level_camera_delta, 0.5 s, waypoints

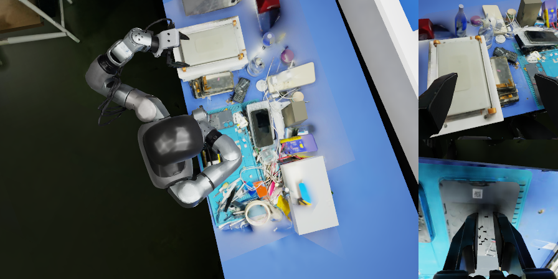R -41 1210 125, 1 100 -2, -27 2 96, 14. L -84 952 327, 82 57 -1, 0 -3 -100, 82. Camera 1225, -1 100 5, 100 1 0

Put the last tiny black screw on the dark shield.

R499501500501500500493 L500500500
